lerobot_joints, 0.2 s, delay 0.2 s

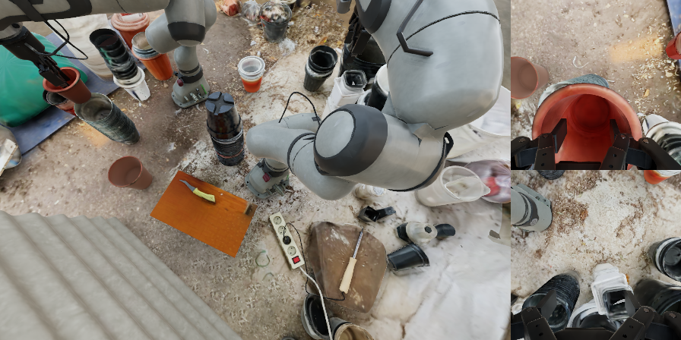R joints 67 -53 -33 -130 -26 82 -92, 325 -276 438, -1 -1 -100, 74 67 -1, 88. L joints 99 -57 58 -123 49 86 -30, -453 296 367, -4 -2 -100, 9 100 -2, 59. Camera -281 -524 863, 23 28 -93, 76 -64 0
{"right_j1.pos": 66.9, "right_j2.pos": -52.9, "right_j3.pos": -33.1, "right_j4.pos": -129.8, "right_j5.pos": -26.5, "right_j6.pos": 81.7, "right_j7.pos": -91.8, "right_grip.pos": 100, "left_j1.pos": 99.5, "left_j2.pos": -57.3, "left_j3.pos": 58.5, "left_j4.pos": -123.2, "left_j5.pos": 48.7, "left_j6.pos": 86.1, "left_j7.pos": -30.5, "left_grip.pos": 67}

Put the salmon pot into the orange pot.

{"right_j1.pos": 66.9, "right_j2.pos": -52.9, "right_j3.pos": -33.1, "right_j4.pos": -129.8, "right_j5.pos": -26.5, "right_j6.pos": 81.7, "right_j7.pos": -91.8, "right_grip.pos": 100, "left_j1.pos": 99.3, "left_j2.pos": -56.7, "left_j3.pos": 57.4, "left_j4.pos": -121.6, "left_j5.pos": 47.7, "left_j6.pos": 84.8, "left_j7.pos": -30.2, "left_grip.pos": 100}
